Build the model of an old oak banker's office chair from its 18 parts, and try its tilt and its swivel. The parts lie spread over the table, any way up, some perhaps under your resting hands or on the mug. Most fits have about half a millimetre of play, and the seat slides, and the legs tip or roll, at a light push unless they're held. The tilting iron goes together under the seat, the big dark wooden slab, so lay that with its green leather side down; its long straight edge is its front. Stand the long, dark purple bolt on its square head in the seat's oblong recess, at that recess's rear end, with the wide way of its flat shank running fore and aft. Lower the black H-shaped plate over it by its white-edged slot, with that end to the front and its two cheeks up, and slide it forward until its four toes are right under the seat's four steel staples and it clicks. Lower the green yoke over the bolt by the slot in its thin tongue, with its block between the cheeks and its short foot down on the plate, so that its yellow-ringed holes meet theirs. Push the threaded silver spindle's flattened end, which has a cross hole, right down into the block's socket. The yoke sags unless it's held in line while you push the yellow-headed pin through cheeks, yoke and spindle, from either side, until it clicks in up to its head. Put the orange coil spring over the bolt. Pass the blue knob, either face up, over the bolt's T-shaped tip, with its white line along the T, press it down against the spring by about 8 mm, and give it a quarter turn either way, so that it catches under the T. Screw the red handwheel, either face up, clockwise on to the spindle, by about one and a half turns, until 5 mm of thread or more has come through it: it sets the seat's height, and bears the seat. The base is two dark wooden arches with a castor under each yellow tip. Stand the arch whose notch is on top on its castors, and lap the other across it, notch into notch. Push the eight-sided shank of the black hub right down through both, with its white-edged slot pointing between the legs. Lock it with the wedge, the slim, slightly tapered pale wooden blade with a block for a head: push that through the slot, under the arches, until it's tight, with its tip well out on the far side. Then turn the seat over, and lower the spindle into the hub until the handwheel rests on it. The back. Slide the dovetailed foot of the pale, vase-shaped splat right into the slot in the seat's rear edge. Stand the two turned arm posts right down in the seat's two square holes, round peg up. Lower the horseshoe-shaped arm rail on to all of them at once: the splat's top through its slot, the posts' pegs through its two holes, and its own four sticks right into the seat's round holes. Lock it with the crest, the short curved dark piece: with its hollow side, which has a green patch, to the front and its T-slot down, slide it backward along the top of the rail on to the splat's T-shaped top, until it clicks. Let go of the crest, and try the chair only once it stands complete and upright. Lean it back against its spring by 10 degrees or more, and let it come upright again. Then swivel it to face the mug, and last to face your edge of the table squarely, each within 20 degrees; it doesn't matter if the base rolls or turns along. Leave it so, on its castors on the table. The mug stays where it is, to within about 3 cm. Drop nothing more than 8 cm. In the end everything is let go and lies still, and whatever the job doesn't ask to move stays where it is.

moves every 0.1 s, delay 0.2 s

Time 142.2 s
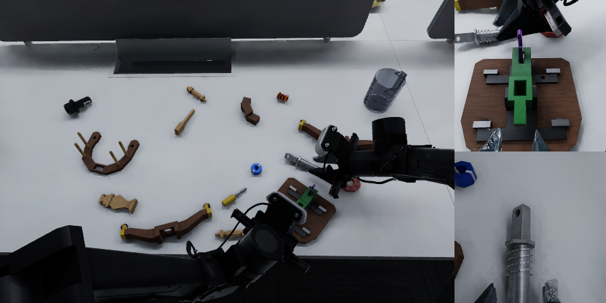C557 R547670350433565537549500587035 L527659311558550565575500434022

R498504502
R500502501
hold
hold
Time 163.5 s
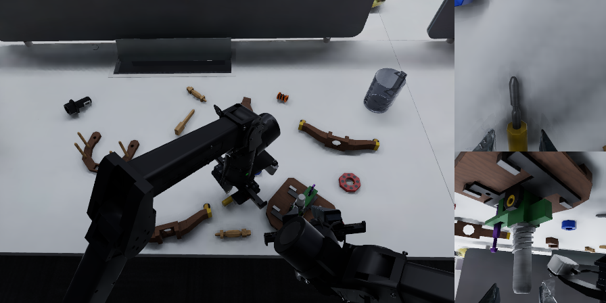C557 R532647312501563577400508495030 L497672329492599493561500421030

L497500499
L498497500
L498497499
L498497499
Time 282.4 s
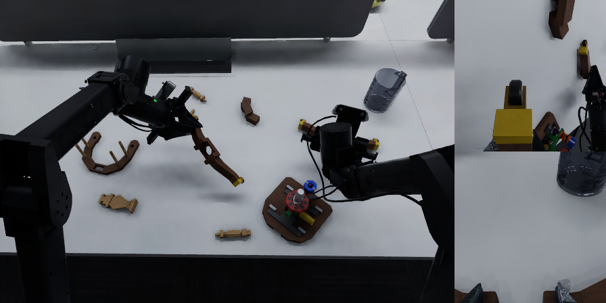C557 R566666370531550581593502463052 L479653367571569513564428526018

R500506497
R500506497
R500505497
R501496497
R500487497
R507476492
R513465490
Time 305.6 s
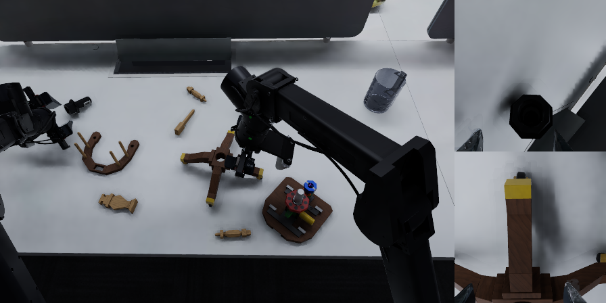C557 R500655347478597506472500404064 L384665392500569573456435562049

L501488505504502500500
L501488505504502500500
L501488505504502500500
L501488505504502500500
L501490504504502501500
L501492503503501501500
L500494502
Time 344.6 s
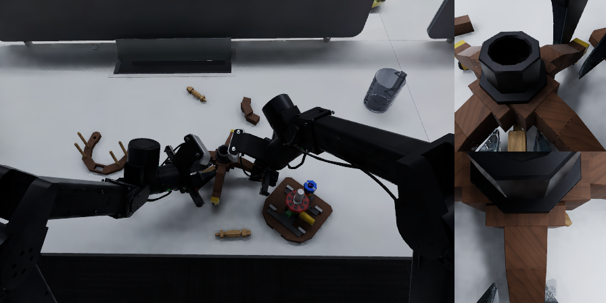C557 R510668344457590511527501596032 L487665346577546544550500413024

R497495504 L499501501
R501487502 L493493498
R505479501 L486486495
R509469500 L485483494
R511463501502500502500 L484485495
R511453499502500502500 L490493496
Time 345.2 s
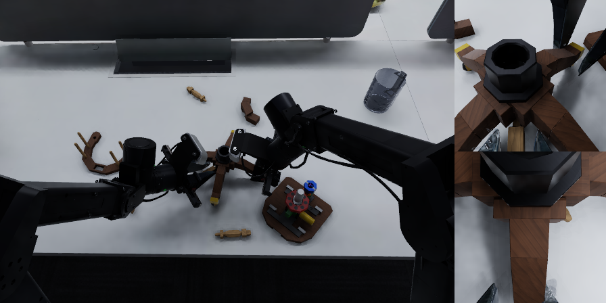C557 R511666343457590510527502596032 L485662345577546544550500413024

R512446497 L495498498
R516436491 L497502500
R519431486502499501500 L498501501
R522443477501494497500 L498500501
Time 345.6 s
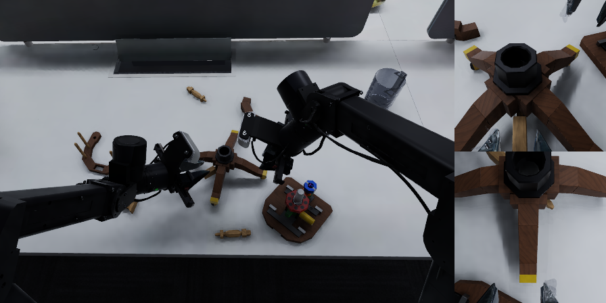C557 R516650342457590511527501596032 L483659343577546544550500413024

R524457470500489493500 L498501501
R526490464498484489500 L497501501
R527513462499480487500 L497500501
R524527469499483489500 L498500501
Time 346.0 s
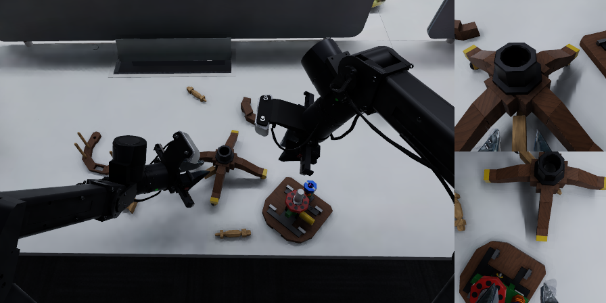C557 R524631333461592507518501598032 L483659343577546544550500413024

R520528478501487493500 L498500501
R513520489503492497500 L498500501
R509513496504495499500 L498500501
R504504502504498500500 L498500501
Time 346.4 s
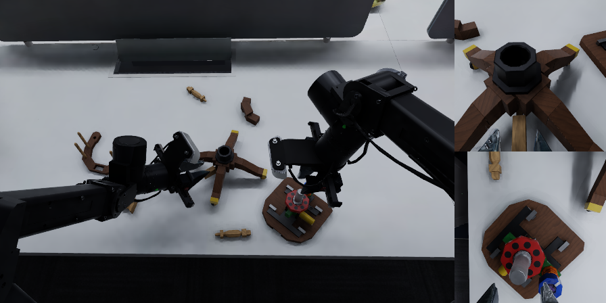C557 R533641321473596495498505600032 L483659343577546544550500413024

R502500504503500500500 L498501501
R500497505503501501500 L498501501
R500497505 L498501502
R500497504 L498500502
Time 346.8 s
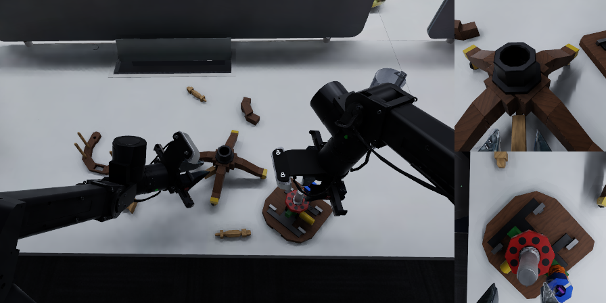C557 R534644319474596495495504600032 L483659343577546544550500413024

R500497504 L498500502
R500497504 L498500502
R500496504 L498500502
R500496504 L499500502
R500497503
R500498503
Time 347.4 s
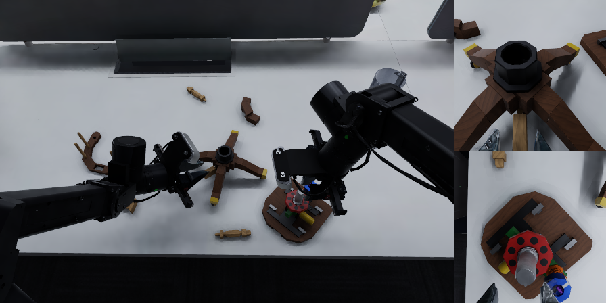C557 R534644319473596496495503600032 L482659343577546544550500413024

R500498503
R500498502
R500498502
R500499502
R500499502
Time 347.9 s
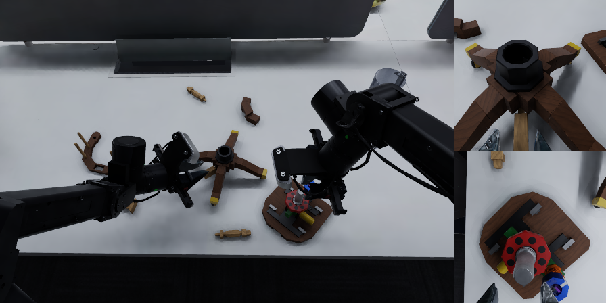C557 R534644320473596497495502600032 L482659343577547544550500413024

R500498502
R500498502
R500499502
R500499502
R500498502
R500498502
R498506502
R497512503
R497511503
R496510503
R496510502
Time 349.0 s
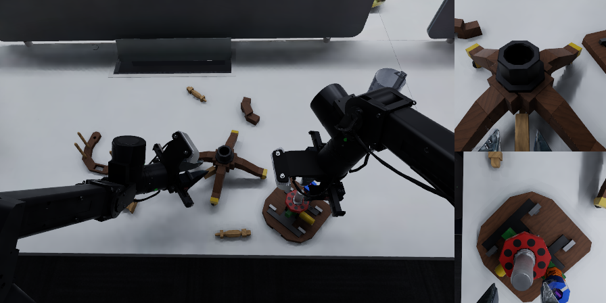C557 R534646320473596497495502600032 L482659343576547545550500414024

R496510502
R497507502
R498506502
R498507501
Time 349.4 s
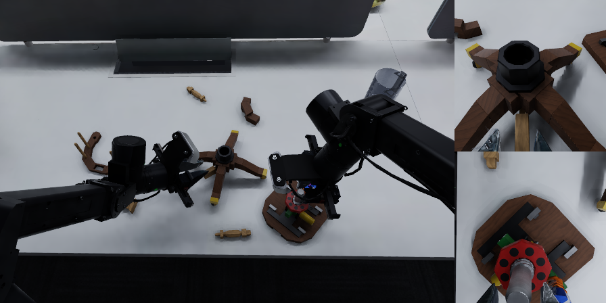C557 R533649320473596497495501600032 L482659343576547545550500414024

R498508501
R498507502
R498504502
R499502502
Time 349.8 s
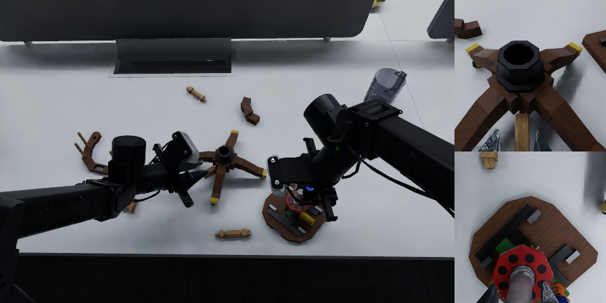C557 R532652320473596497495501600032 L482659343576547545550500414024

hold
hold
R500502501
R500503501
R500502501
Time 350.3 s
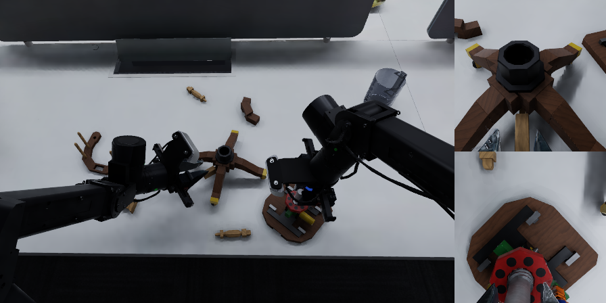C557 R532652320473596498495501600032 L482659343576547545550500414024

hold
R500501501500500500468
R500501501500500500468
R500501501500500500481
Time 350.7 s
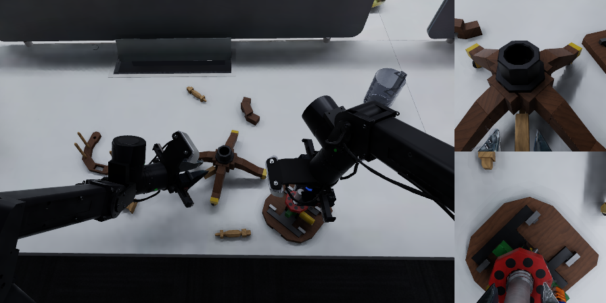C557 R532653320473596498495501600026 L482659343576547545550500414024

R500500501500500500485
R500500501500500500485
R500500501500500500486
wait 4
R499492500 L502497491492498495506
R499483500 L504495483485497490506
R499471499501499501490 L504491473471494482500
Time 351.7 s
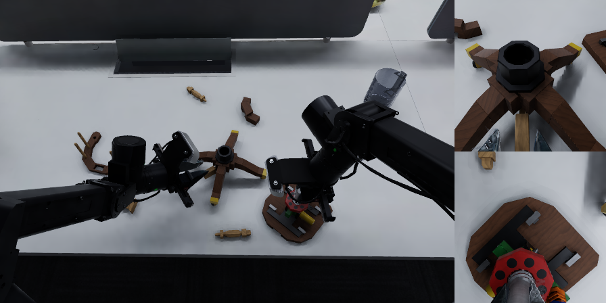C557 R532653320473596497495502600016 L482659343576547545551499414025

R497462498502498503490 L505489467460493476500
R488457493505492509490 L504488465450492474500
R478456489507486514490 L503488464445492474500
R467470485509481519490 L504489464445493478500
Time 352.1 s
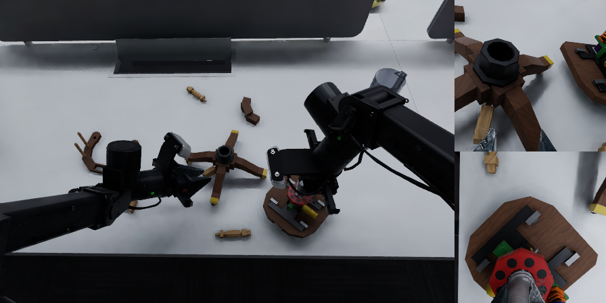C557 R532644321473596498494500600016 L484655335583542536553460425029

R462483484510479521490 L505489465446494481500
R463496485510481519490 L512492468459496487500
R464501488509484517490 L518495470471498491500
R470499492507489513490 L520499480485500495500
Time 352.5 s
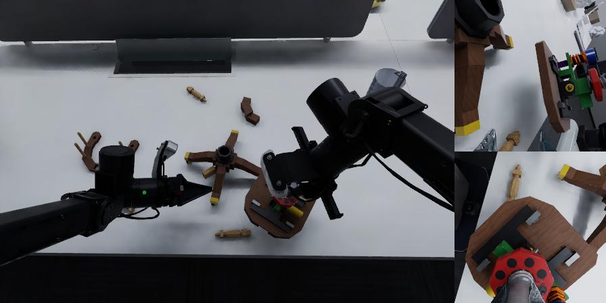C557 R523637316456590499475489596016 L486651324591536522541413472029

R475496495506493511490 L518501492494500497500
R484492498504496508490 L510502499
R489491499502497507490 L503503499
R492490500502498506490 L500502499
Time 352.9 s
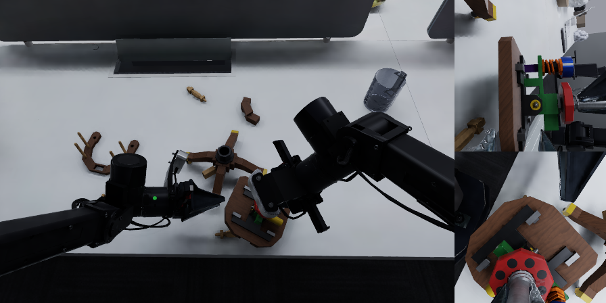C557 R515640312448585498465481592016 L493650318593533516535407488029

R492490500501499505490 L499503499
R493490500501499505490 L499502499
R493490499501498505490 L500502499
R493491500501498505490 L500502499
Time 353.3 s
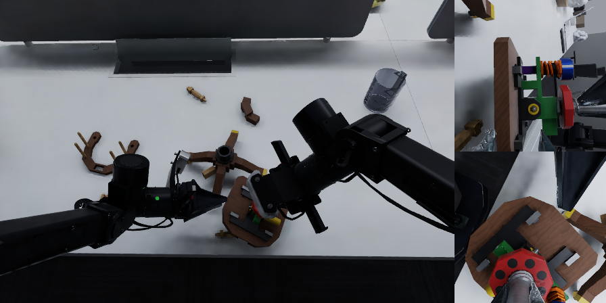C557 R514640312447585498465480591016 L494650318593533516535407488029

R493491500501499505490 L499502499
R493490500501499505490 L499502499
R493490500501499505490 L500502499
R493491500502498505490 L500502499
R493491500502498505490 L499502499
R493491500501499505490 L499502499
R493491500501499505490 L507507500498500499500
R493491499501498505490 L514512501496501498500
R493491499501498505490 L517513501496501498500
R493491500501499505490 L515509502497501498500
R493491500501499505490 L511505503
R493490500501499505490 L510504502
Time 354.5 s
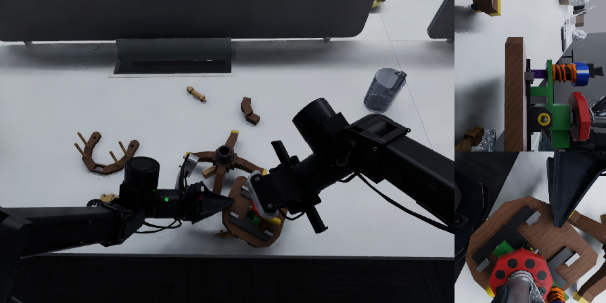C557 R514640312447585498465480591016 L498654318594532514533406492029

R493490500501498505490 L509503501
R493491499501498505490 L508502501
R493491499501498505490 L505502501
R493491499501499505490 L506502501
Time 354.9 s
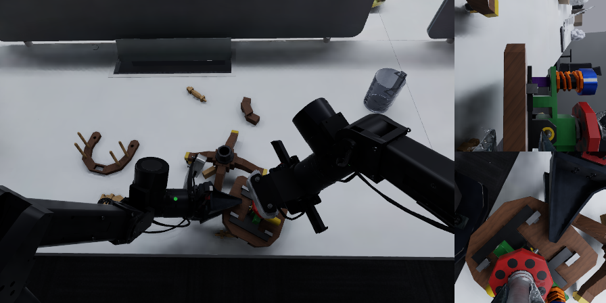C557 R514640312447585498465480591016 L502656319594531513532406492029

R493491499501499505490 L507503500
R493491499501499505490 L508502501
R494491500501498505490 L504502501
R494491500501498505490 L502501500
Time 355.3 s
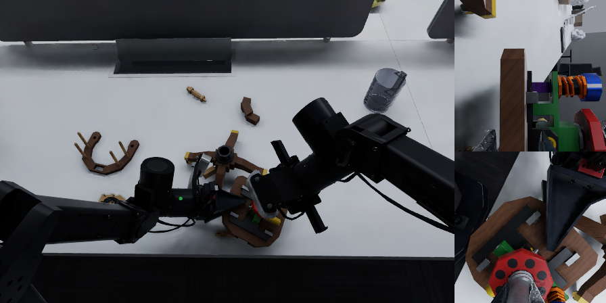C557 R514640312447585498465480591016 L504656319594531513532406492029

R493491499501499505490
R493491499501499505490
R493491500501499505490
R493491500501499505490
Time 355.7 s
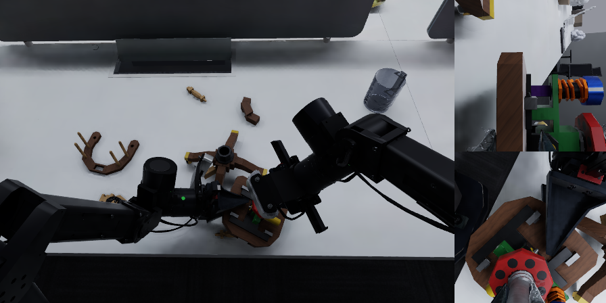C557 R514640312447585498465480591016 L505656319594531513532406492029

R494491500501499505490
R494491500501499505490
R493491500501499505490
R493491499501498505490
R493491500501499505490
R493491500501499505490
R494491500501499505490
R493491500501499505490
R493491500501499505490 L500500500500500499470
R494491500501499505490 L500500500500500499470
R493491500501498505490 L500499500500500499483
R493491499501498505490 L499499501500500500489
R494491499501499505490 L500499500500500500488
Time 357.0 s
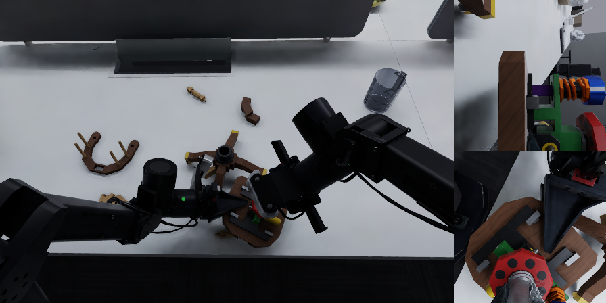C557 R514640312447585498465480591016 L505657319594531514532405493012

R494491500501499505490 L500499500500500500488
R493491500501499505490
R493491500501499505490
R494491500501499505490
R493491499501498505490
R493491500501498505490
R494491500501499505490
R494491500501499505490
R493491500501499505490
R493491500501499505490
R494491500501499505490
R494491500501499505490
R494491500501498505490
R493491500501498505490
R493491499501499505518
R493491499501499505518
R494492500501499505514
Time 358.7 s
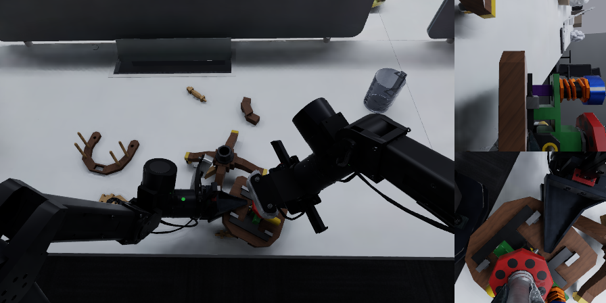C557 R514640312447585498464480591017 L505657319594531514532405493012

R497495499 L502495499502502498490
R498496499 L502494499502502497490
R498496499 L502495499502502497490
R498496499 L502495498501502498490
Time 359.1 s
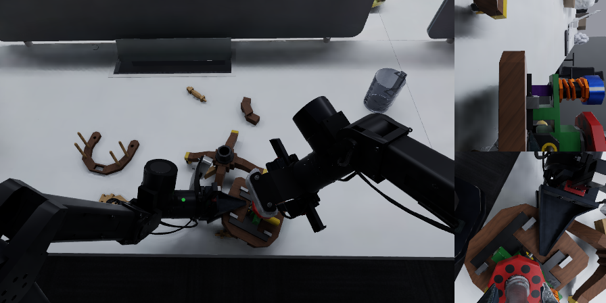C557 R513638312444583499465478591032 L504658320593533515534406495012

R503489498 L502496497501503498490
R508481498 L501496498501502498490
R513475498500501501500 L501495498501502498490
R515474497 L502495498501502498490
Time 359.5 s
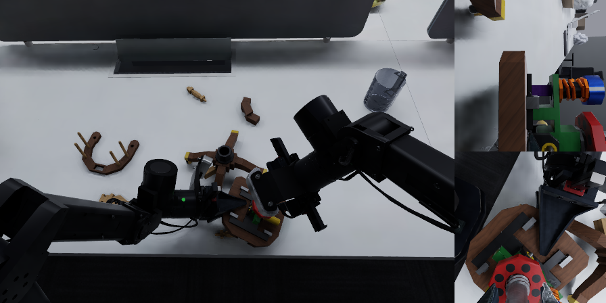C557 R514637312444583499465478591032 L504658320593532515534406494012

R523478501495516498500 L501486500506503499490
R530481505491530496500 L500476504511503499490
R538490513488544494500 L499463509521503500490
R542497518488552494500 L497456513528503501490
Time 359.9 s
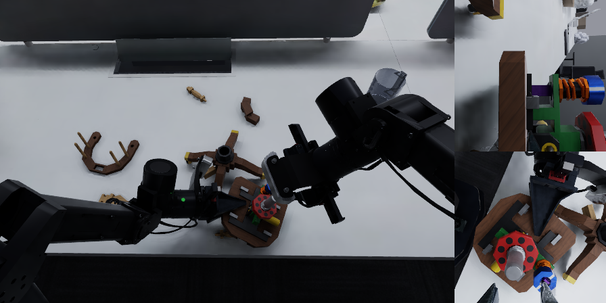C557 R521628314445584503475480595032 L504657320593533515534406492012

R544504522489557496500 L496458513532503503490
R544507523490558498500 L496461513533503505490
R545509526493559500500 L497465512534502506490
R546509527495559501500 L497466512535502506490
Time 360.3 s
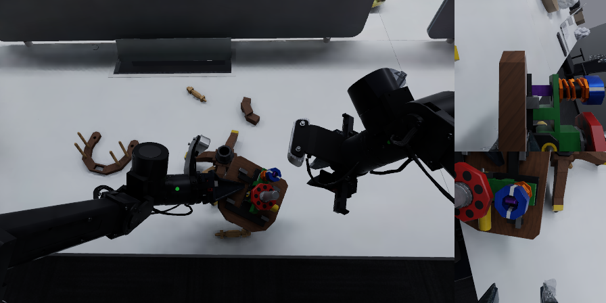C557 R536628321461589522536493593032 L503643324593530521536415462012

R547509529498556502500 L497467512535501506490
R548509529500553503500 L497467512535501507490
R544509526501543503500 L498467512535501508490
R539506523502534503500 L498468512535501508490
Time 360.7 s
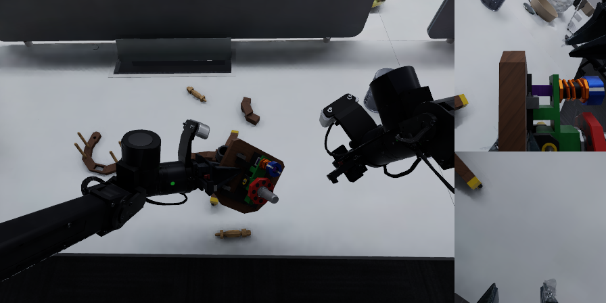C557 R553632331482591536588498548032 L501633328591529531542441432012

R528503517502521502500 L498470511535501508490
R520501513502513501500 L498471511535500509490
R510498508502506500500 L498471511535499510490
R505497505502503500500 L498470512536499510490
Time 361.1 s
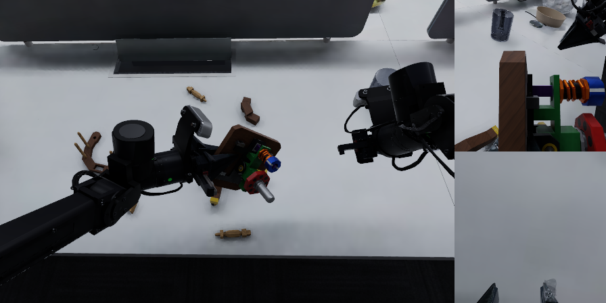C557 R565635338494591540599501512032 L500624332588526540546477414012

R502497503 L497471512535499510490
R502497502 L497472512535498511490
R501497502 L498472511536498511490
R501497502 L498471511536498511490
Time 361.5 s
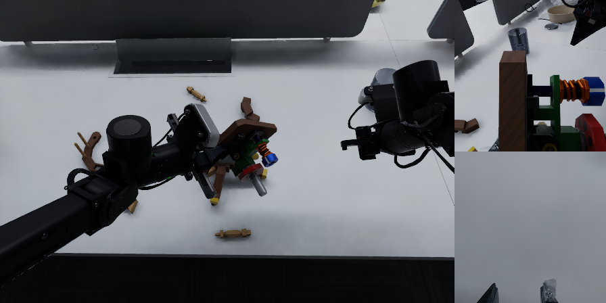C557 R567635339495591541600501508032 L499619335584524548545518412012

R501497502 L497472512536497511490
R501497502 L497473512536496512490
R501497502 L497475512536495513490
R501498502 L496478511535495513490
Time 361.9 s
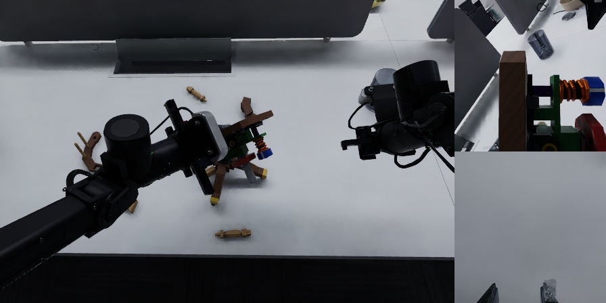C557 R567635339495591541600501508032 L498614338581519556537556426012

R501498501 L496482510534494514490
R501498501 L496485510534494514490
L497491510533493515490
L496496510532493515490
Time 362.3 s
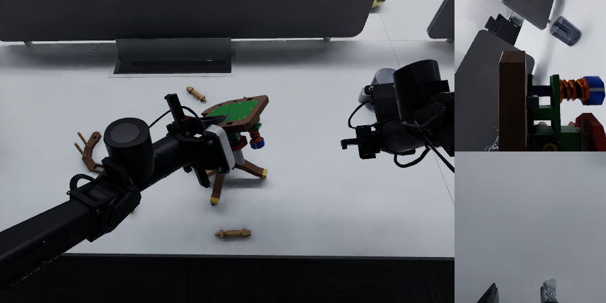C557 R567635340495591542600501508032 L497611341576513564524585454012

L496502509528493513490
L497505508526493511490
L498504505520494507490
L498501504515495504490
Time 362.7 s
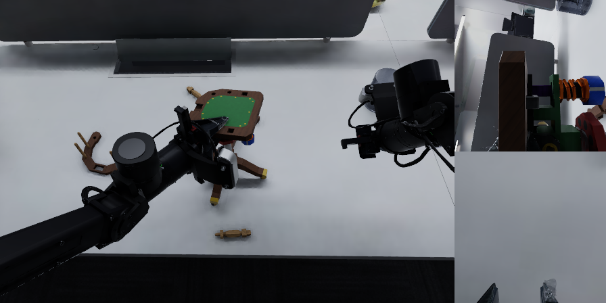C557 R567635340495591542600501508032 L496616343571508570505598483012

L498493503511497500490
L498487503508498498490
L498485503506498497490
L498486503505498497490
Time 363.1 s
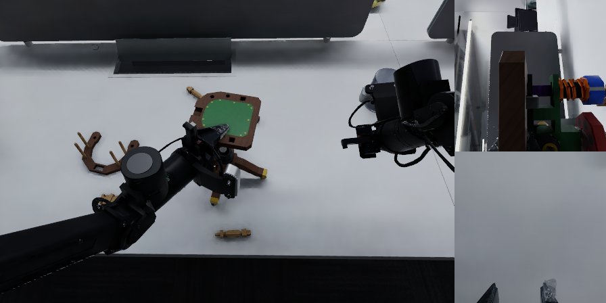C557 R567635340496591542600501508032 L496621344568506573497600494012

L498486503505498497490
L498486503505498497490
L498486503505498497490
L498487503504498497490
L498487503504498497490
L499489502503498498490
L499490502503499498490
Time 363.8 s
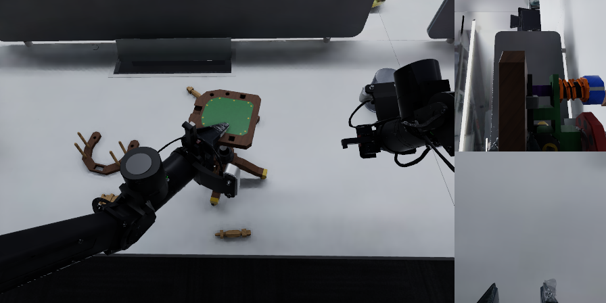C557 R567635340496591542600501508032 L496620344568504573498600496012

L499490502503499498490
L499490502503499498490
L499490501503499498490
L499490501503499498490
L499490502503499498490
L499490502503499498490
L499490501503499498490
L500490501503499498490
L500493501503499498490
L499496500503498498490
L500497500503498498490
L500499499503498499490
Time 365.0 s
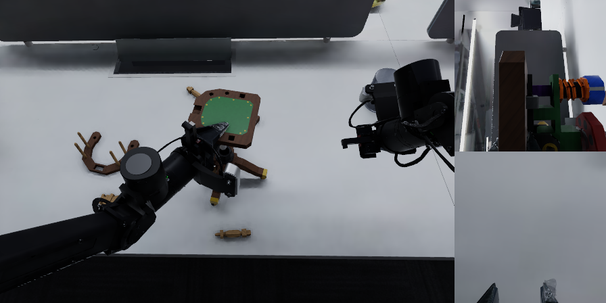C557 R567635340496591542600501508032 L496620344568504573498600497012

L500499499503498498490
L499497500503498498490
L499495501503499498490
L499492501503499498490
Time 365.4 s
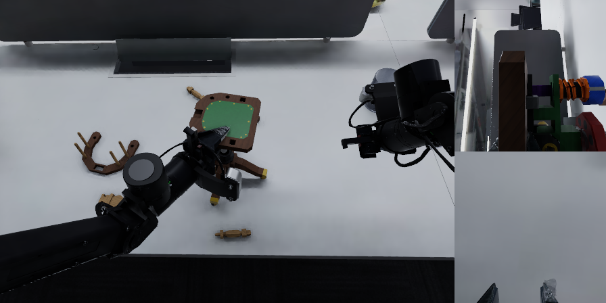C557 R567635340496591542600501508032 L496622343567504574498600497012

L499492501503499498490
L499493501
L499493501502499499490
L499493501
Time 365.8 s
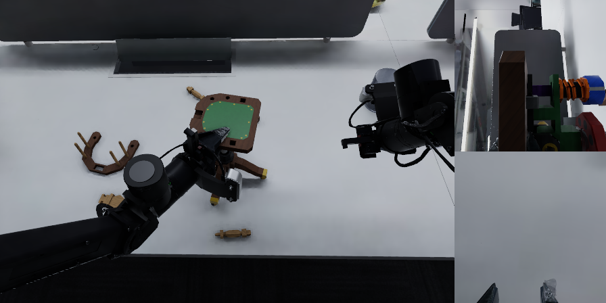C557 R567635340496591542600501508032 L496622343567503574498600497012

L499494502
L499493502502499498490
L499492501503499498490
L499492501503499498490
L499492501503499498490
L499493501
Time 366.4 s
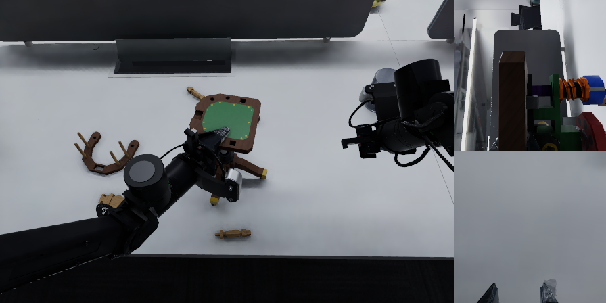C557 R567635340496591542600501508032 L496622343567503574498600497012

L499493501
L499494502
L499497501
L499497501
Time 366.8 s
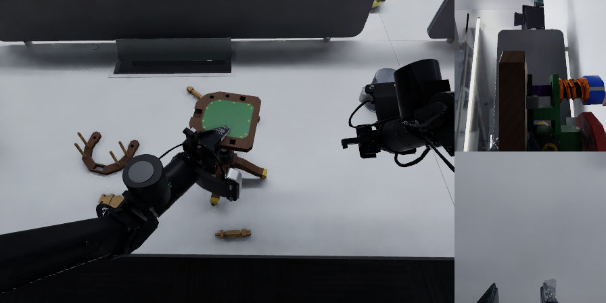C557 R567635340496591542600501508032 L496621343567501574499600499012

L499497501
L499497501
L500497501
L500498501
L499498501
L500498501
L500498501
L499498501
L500501501
L500504500
L500506500
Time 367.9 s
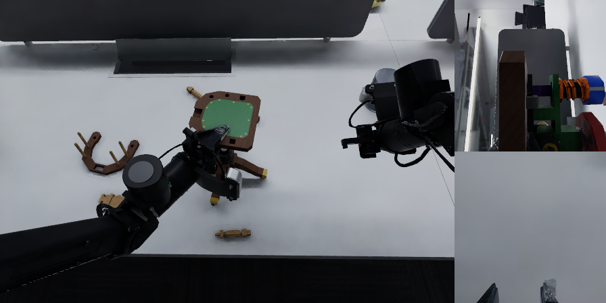C557 R567635340496591542600501508032 L496621343567501574499600499012

L499504501
hold
L500498500
L500498500
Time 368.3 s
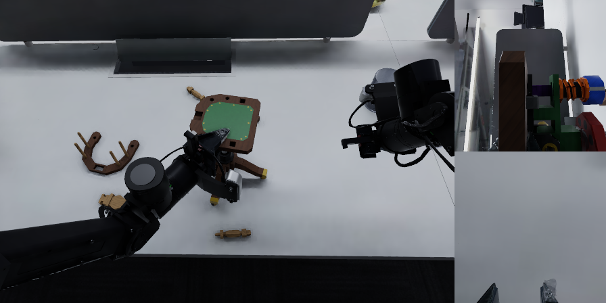C557 R567635340496591542600501508032 L496623343567501574499600499012

hold
hold
L500503500
L500508500
L500511500
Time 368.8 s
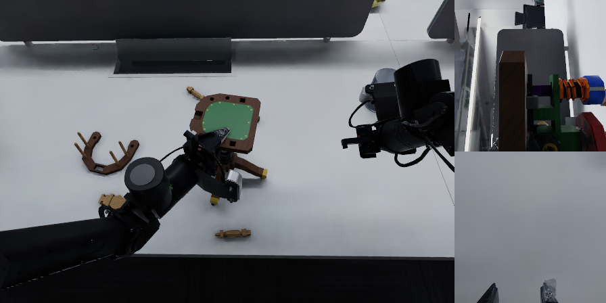C557 R567635340496591542600501508032 L496623343567501574500600499012

L499512500
L499510501
L500510501
L500510500
